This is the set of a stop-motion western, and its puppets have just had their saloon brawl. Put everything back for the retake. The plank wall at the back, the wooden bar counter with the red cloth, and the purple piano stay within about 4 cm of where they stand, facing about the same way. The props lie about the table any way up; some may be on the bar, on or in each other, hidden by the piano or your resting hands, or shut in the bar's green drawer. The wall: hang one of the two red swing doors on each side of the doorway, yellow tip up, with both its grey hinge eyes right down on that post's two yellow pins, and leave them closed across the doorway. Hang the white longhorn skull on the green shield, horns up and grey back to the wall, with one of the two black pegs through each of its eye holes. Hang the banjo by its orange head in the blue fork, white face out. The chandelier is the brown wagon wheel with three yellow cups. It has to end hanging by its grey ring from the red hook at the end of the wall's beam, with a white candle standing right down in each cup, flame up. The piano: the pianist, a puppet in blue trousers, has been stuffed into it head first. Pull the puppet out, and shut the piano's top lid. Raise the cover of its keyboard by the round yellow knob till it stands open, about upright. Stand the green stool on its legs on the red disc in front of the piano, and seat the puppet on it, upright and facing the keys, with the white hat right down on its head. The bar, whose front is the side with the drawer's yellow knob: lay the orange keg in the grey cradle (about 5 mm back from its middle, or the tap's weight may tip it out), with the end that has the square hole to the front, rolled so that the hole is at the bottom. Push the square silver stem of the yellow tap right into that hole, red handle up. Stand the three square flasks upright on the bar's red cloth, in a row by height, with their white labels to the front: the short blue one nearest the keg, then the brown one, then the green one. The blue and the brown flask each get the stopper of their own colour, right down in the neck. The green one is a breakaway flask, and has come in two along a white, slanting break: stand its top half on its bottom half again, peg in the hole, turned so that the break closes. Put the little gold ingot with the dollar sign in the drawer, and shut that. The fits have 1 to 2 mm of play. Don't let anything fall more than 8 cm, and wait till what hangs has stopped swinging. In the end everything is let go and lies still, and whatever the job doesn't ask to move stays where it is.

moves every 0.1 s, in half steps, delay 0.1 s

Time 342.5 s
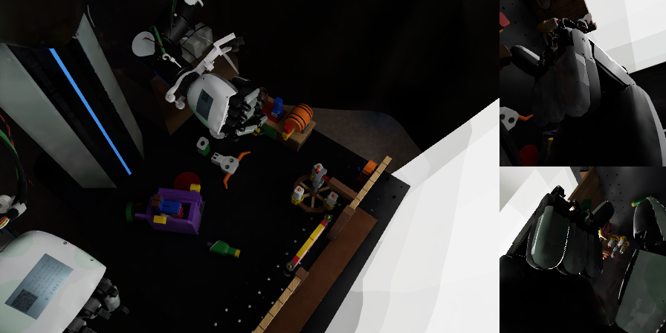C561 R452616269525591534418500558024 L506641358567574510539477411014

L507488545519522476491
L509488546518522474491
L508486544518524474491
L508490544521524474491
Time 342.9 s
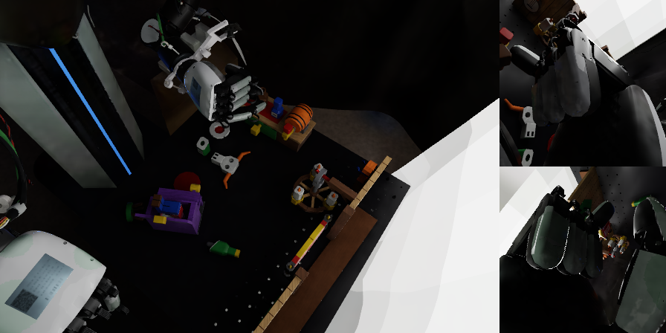C561 R452616269525591534418500558024 L506637364580560503519480404014

L509490546519522473491
L510494533512512483491
L510498530512510486491
L506496525511514484491
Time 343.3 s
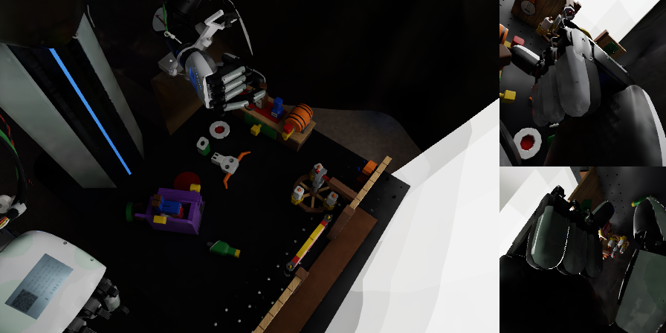C561 R452616269525591534418500558024 L506636371588548497503488401014

L506498525512514483491
L507500520509508488491
L508502517507506490491
L506504515507508490491
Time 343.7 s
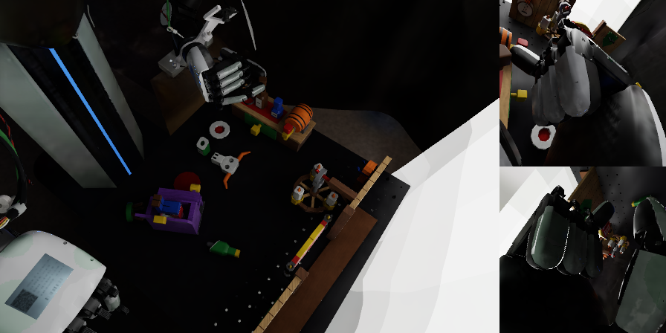C561 R452616269525591534418500558024 L507635374591540492494493400014

L506506518507510490491
L507506520508510487491
L506506515507506490491
L504504509504502495491
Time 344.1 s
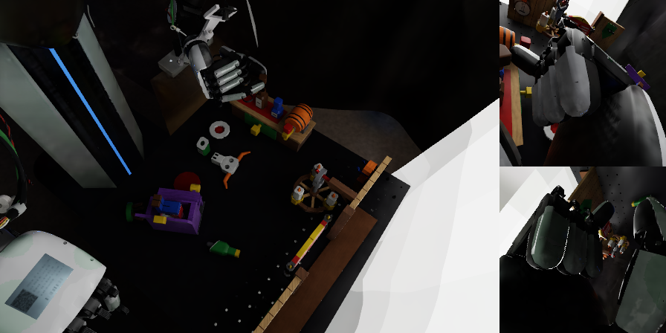C561 R452616269525591534418500558024 L507636376593535487487498401014

L502500503
hold
hold
hold
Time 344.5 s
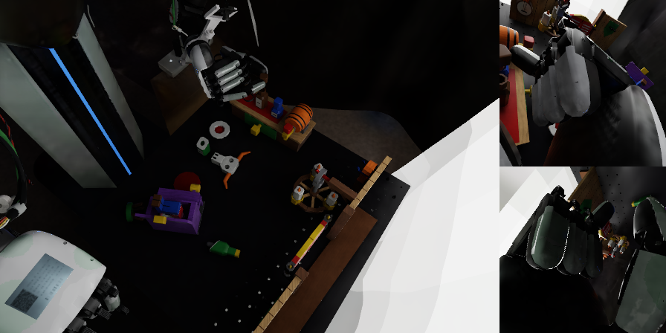C561 R452616269525591534418500558024 L507636377593533487487499401014

L501506502
L498512501503498498491
L498514501
L493518498503498500491
L493518498
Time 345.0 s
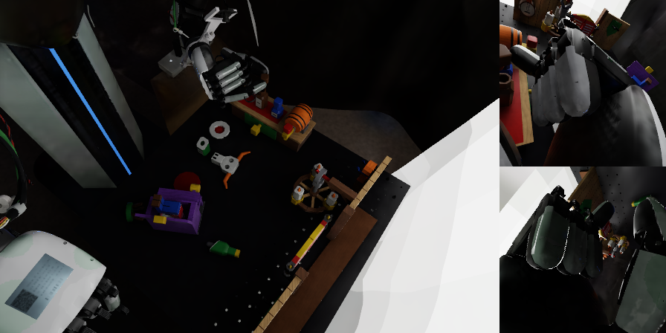C561 R452616269525591534418500558024 L508637377594531488488501401014

L493516498
L494510499
L497504500
hold
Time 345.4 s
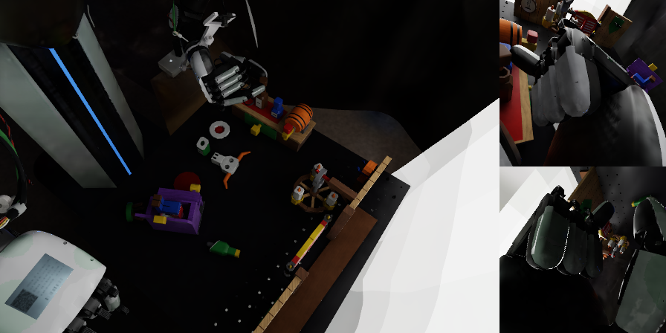C561 R452616269525591534418500558024 L507639377594532489488501401014

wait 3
L496500498499500498491
L495500496
L495500496
hold
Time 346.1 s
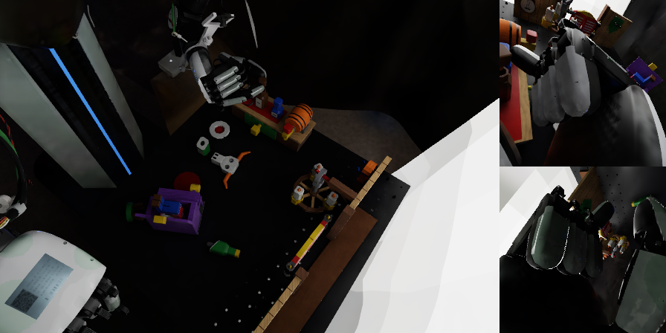C561 R452616269525591534418500558024 L507639377595531489488501401014

hold
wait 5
L500502500498502501491
L502504499
L500508500
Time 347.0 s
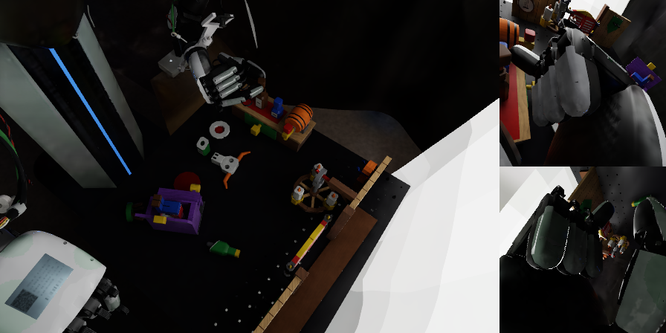C561 R452616269525591534418500558024 L506639377594531488487500401013

L501510502
L501514502
L501516502
L498516501
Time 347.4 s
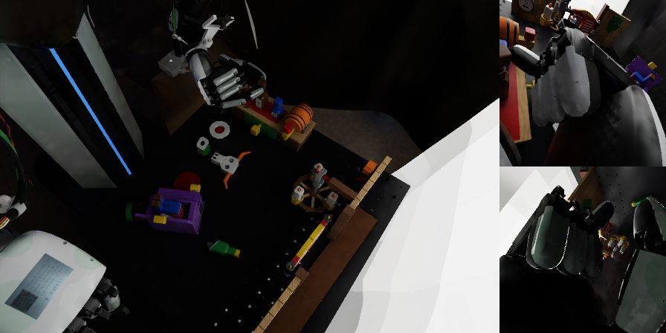C561 R452616269525591534418500558024 L507641377594531488487500401014

L498516501
L498510501
L498506501
hold
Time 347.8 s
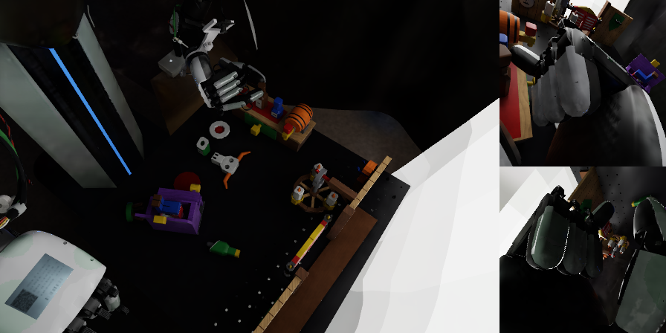C561 R452616269525591534418500558024 L506643377594531488487500401013

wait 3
L501500502498500501519
L500500500498500501519
L500500500500500500515
L500500500500500500508
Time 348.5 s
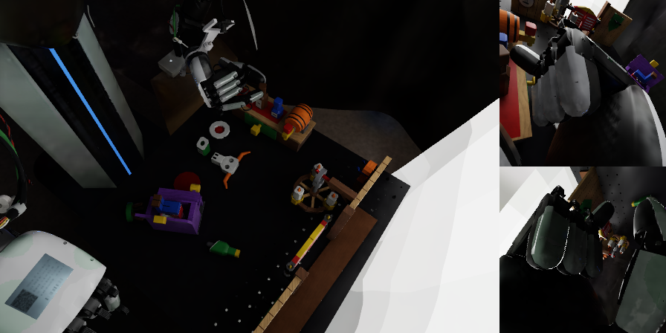C561 R452616269525591534418500558024 L506643377594531488487499401019

L501502502500500500506
L500500500500500500505
L500500500500500500505
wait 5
L491482502
L481464502502500499500
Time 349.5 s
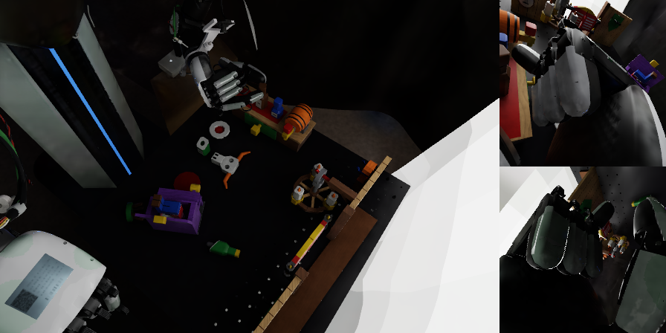C561 R452616269525591534418500558024 L506643377594531488487499401022

L464442499504500505500
L453432498508500511500
L446438488518502517500
L446448481524502519500
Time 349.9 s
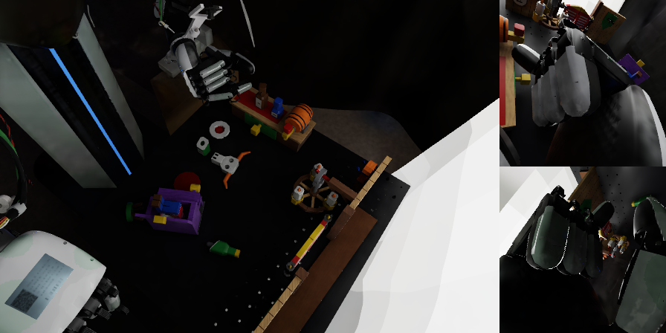C561 R452616269525591534418500558024 L499635377592537490488504401022

L449462476527504519505
L450470470526508521505
L455482467522514523505
L458486461518518524505
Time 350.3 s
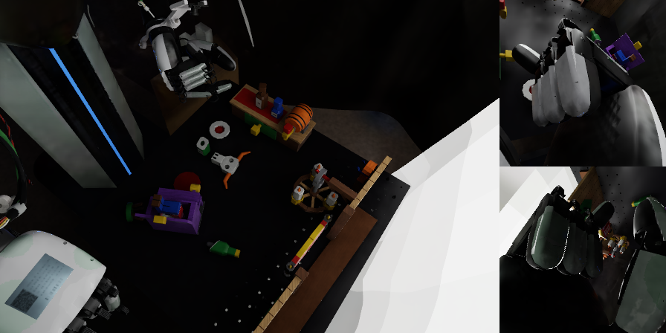C561 R452616269525591534418500558024 L489631373586552497483524404023

L468494464514518525505
L473498465508516527505
L479502466506516528505
L480506467503516530505
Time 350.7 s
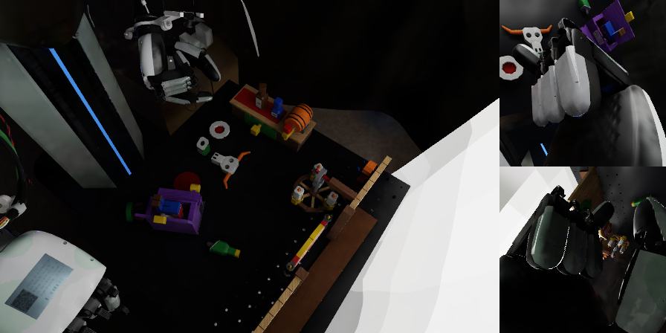C561 R452616269525591534418500558024 L481633367573568495466530411024

L487508467500514530505
L491514472500514530500
L492520473498510534505
L492522476498510534500
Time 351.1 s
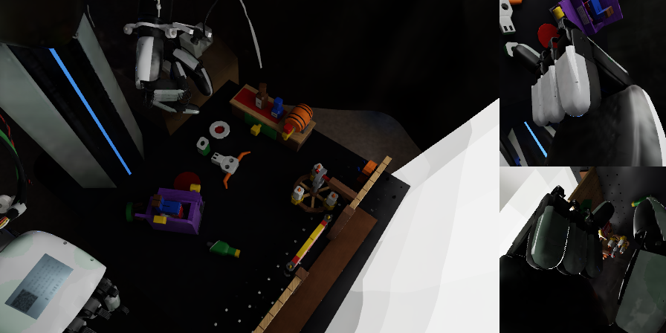C561 R452616269525591534418500558024 L476637362555583490450522416025

L493530478499508536500
L492536479499508536500
L493544478500506533500
L493548480499504531500
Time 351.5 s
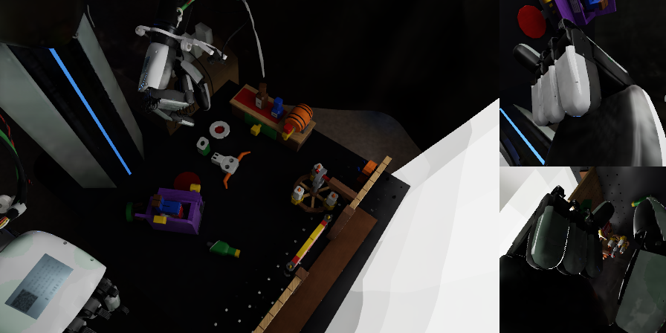C561 R452616269525591534418500558024 L474642358533593487442509419026

L493542488502500526500
L495536494505500516500
L498530494502502509500
L499528496502502506500
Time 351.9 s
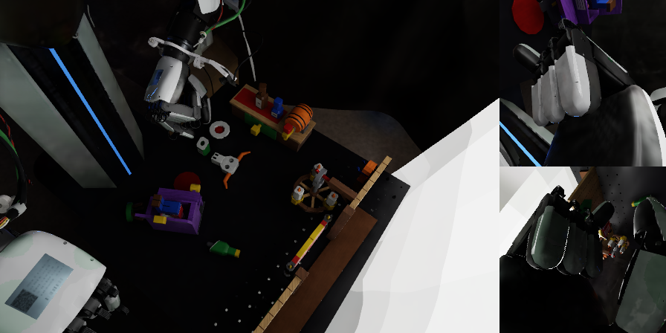C561 R452616269525591534418500558024 L474649355519597488441501419026

L499524498505500506500
L499518496504500505500
L499516496501500504500
L500518497501500504500
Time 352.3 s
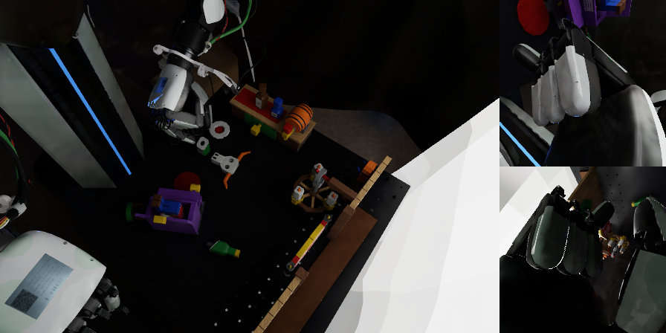C561 R452616269525591534418500558024 L474653355516598489441501419026

L499518498502500506500
L499512498
L499506498
hold
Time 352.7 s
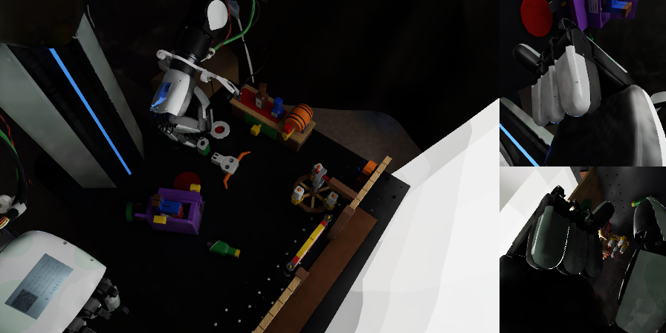C561 R452616269525591534418500558024 L474655354513599490441500419026

hold
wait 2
L504512499502498499500
L507520500
L503522500504498499500
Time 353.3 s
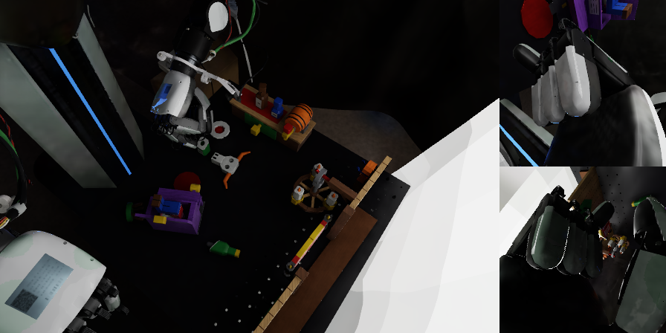C561 R452616269525591534418500558024 L474656354514599490442500419026

L503520500
L499518498
L499518498
L499514498500500503500
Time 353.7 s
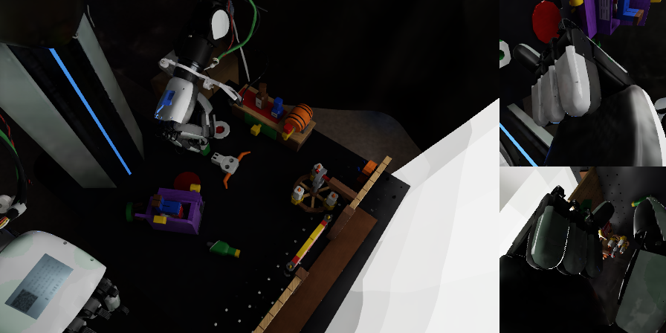C561 R452616269525591534418500558024 L475660354515599492443502418026

L499514498
L502514499
L501510502
L500506503
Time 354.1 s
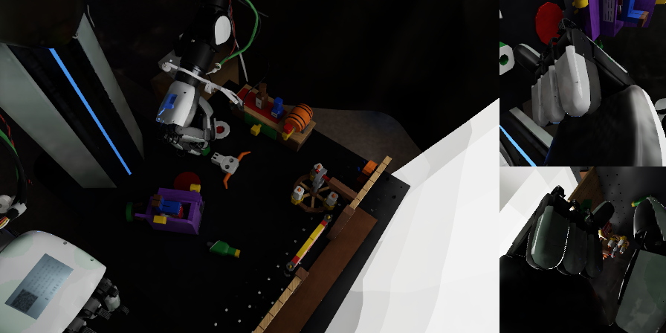C561 R452616269525591534418500558024 L476662354514599491442501418026

L498502501
hold
hold
L500500500500500500472
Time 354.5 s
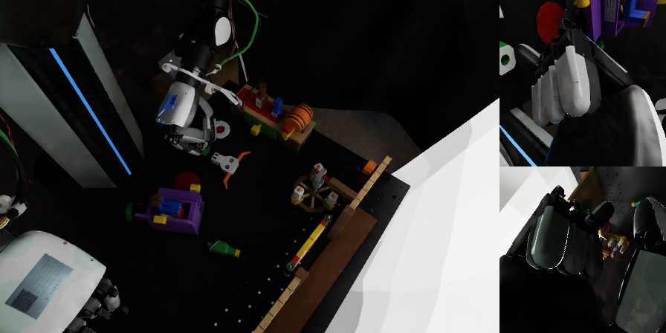C561 R452616269525591534418500558024 L475663354513599491442500418026

L501500502500500500472
L501500502500500500483
L500500500500500500483
L501500502500500500483
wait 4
L503492500
L501482502
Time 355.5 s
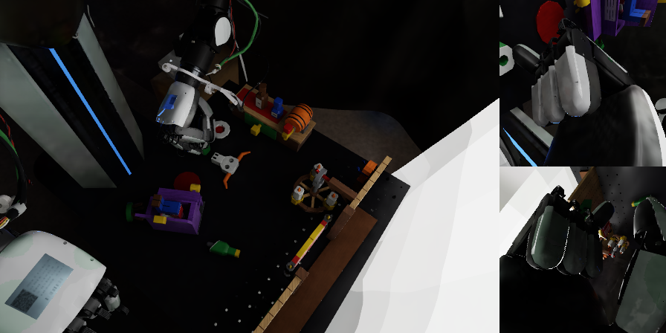C561 R452616269525591534418500558024 L475663354513599491442500419021

L504472502
L503462498
L505472496
L506484495
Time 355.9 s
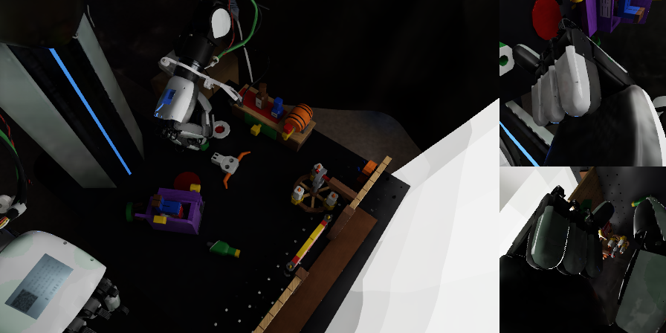C561 R452616269525591534418500558024 L475658354512599492442501419021

L504494499
L502496499
L500496497
L500496497
L500496497
L499496498
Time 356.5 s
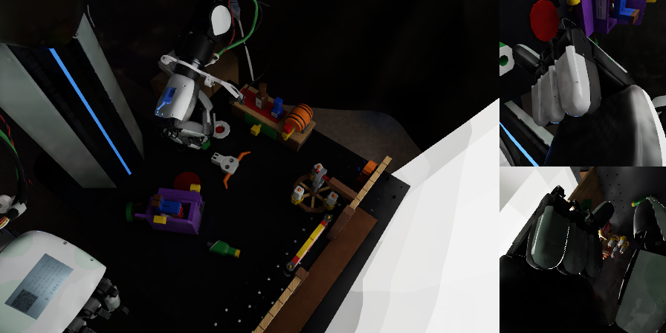C561 R452616269525591534418500558024 L476658354513599492442501418021

L500496497
hold
L500496497
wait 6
L516472521
L533444540497500500490
L554442552495498496490
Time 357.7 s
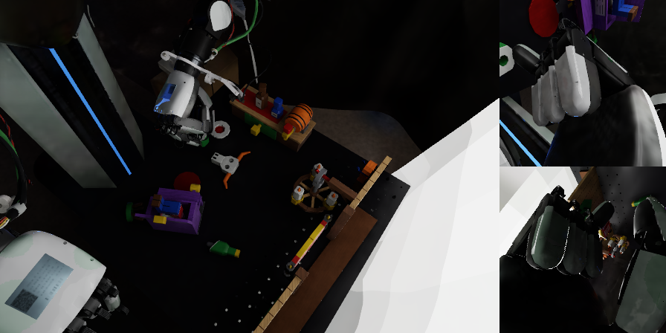C561 R452616269525591534418500558024 L476655356511599492441500419021

L566456558496494495490
L567470562499494496490
L564476565
L564482565501496494490
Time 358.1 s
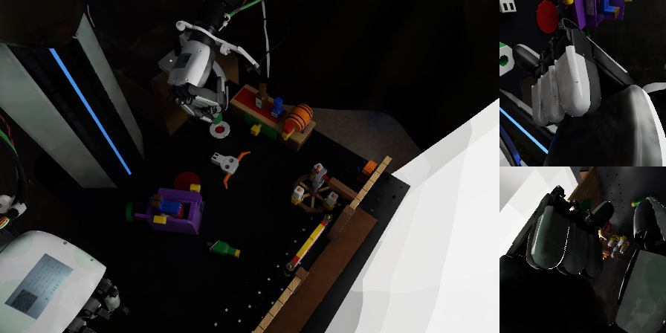C561 R452616269525591534418500558024 L484647365511599489441498419021

L559486561
L542492546
L535502536
L529508531
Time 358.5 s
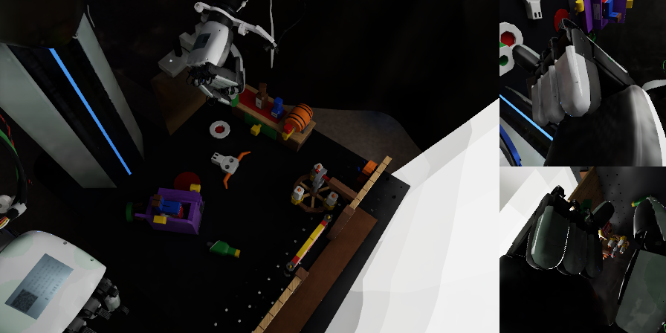C561 R452616269525591534418500558024 L492645374514598489442499419021

L525512529
L521512527
L516508521
L513508518
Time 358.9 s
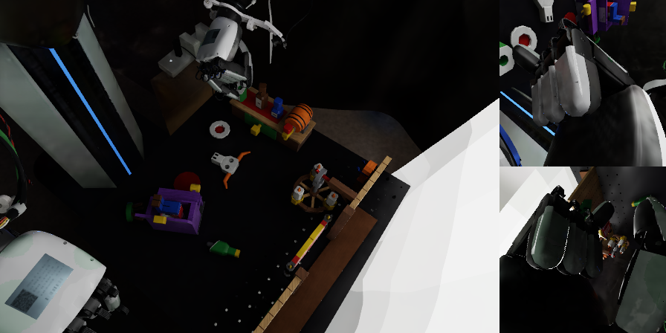C561 R452616269525591534418500558024 L496646378514598489442499418021

L512506516
L513506518
L512508516
L511506512
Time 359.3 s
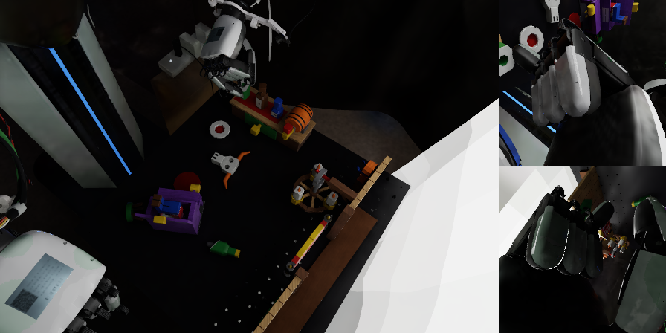C561 R452616269525591534418500558024 L498647381514598489442499418021

L506504508
L502502503
hold
hold
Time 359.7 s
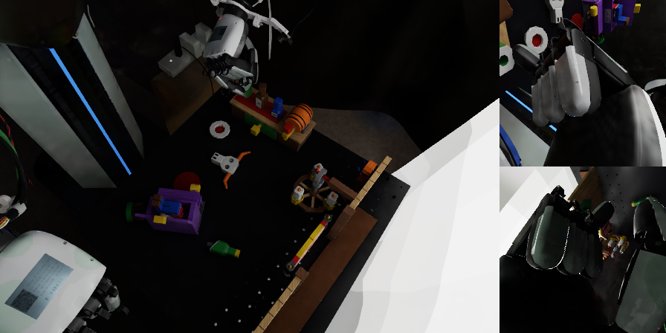C561 R452616269525591534418500558024 L499647382514598489443499418021

hold
hold
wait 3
L498506501
L497512502500502500490
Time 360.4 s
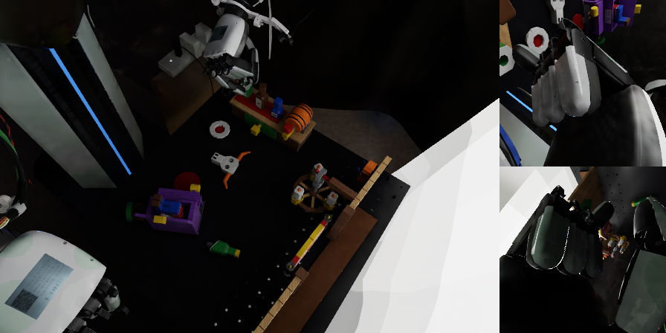C561 R452616269525591534418500558024 L499647382515598489443500418021

L494518505
L492516503
L494516502
L496514501
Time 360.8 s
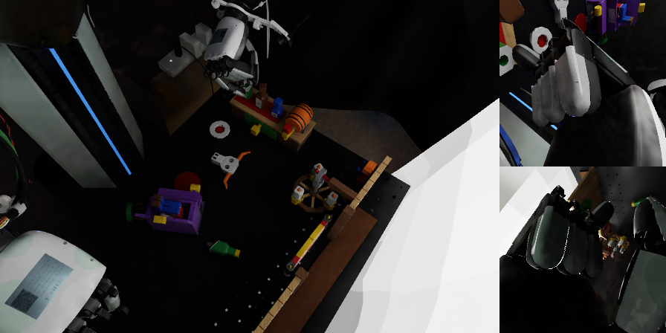C561 R452616269525591534418500558024 L499649383515598489442500418021

L497510500
L496506498
L497502500
hold
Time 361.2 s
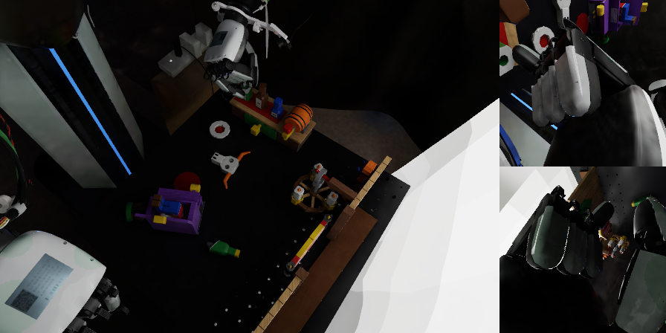C561 R452616269525591534418500558024 L499651383514598489442500419021

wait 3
L499502498500500503519
L499502498500500503519
L500500500500500500515
L500500500500500500509
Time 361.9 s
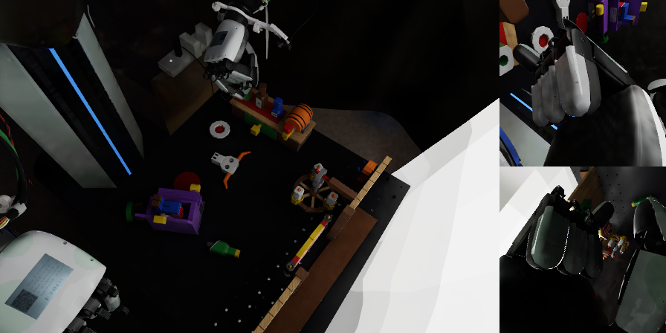C561 R452616269525591534418500558024 L499651383514598489442499419026

L500500500500500500506
L500502500500500500505
hold
hold
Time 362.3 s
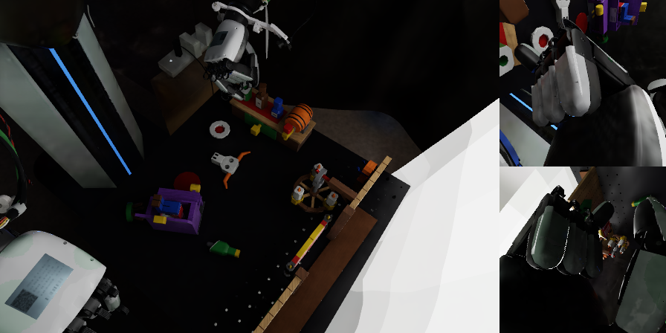C561 R452616269525591534418500558024 L499651383514598489442499419029

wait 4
L500478503
L498458504503500500500
L496442488496506495500
L497436472488512491500
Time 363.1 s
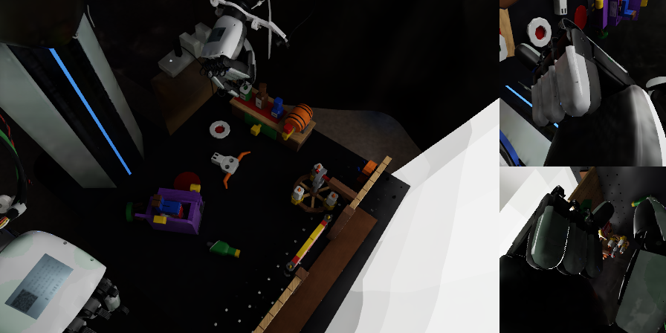C561 R452616269525591534418500558024 L497647383512599491439500420029

L488452451482522493500
L481468434480530493500
L475484426478534494500
L469494423478536494500
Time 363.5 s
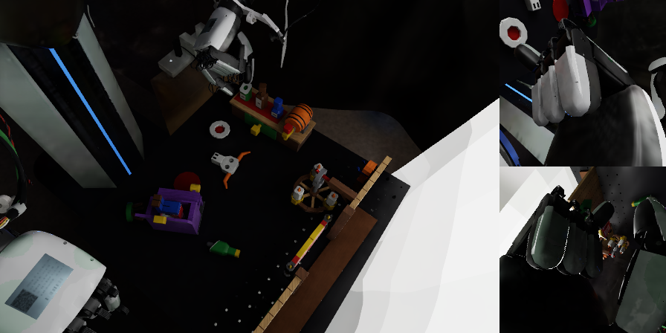C561 R452616269525591534418500558024 L494641376514597481428497431029

L467500423481538494500
L467502423481540494500
L465502421481540494500
L465506424482538496500
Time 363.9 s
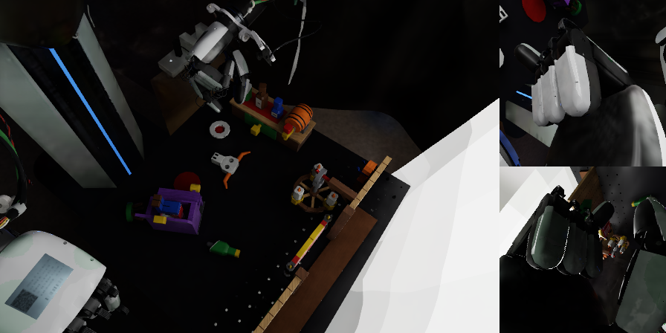C561 R452616269525591534418500558024 L489641362513592464411495454029

L464508422482538496500
L462510423482538496500
L461512422482540496500
L460512420484540495500
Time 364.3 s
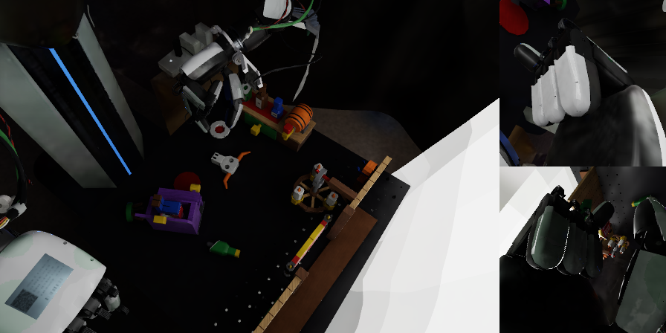C561 R452616269525591534418500558024 L484643349506587451402495478029

L461514422484538495500
L463514428485532496500
L469514443490526497500
L476514455493520498500
